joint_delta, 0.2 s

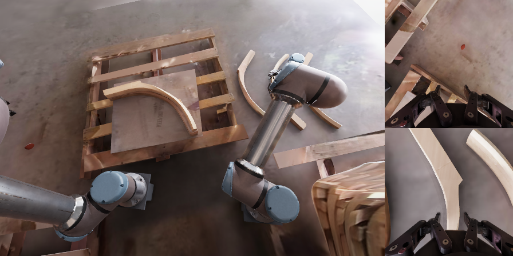R joints 65 -24 68 -133 -90 -33, 749 -503 19, -1 1 -100, -16 99 1, 66. L joints 141 -71 86 -108 -91 -266, 292 881 424, 5 3 -100, 66 75 5, 67. Camera -15 -36 1079, 38 8 -92, 10 -99 -5

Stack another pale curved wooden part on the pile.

R500503497500500500459 L500500500500500500499
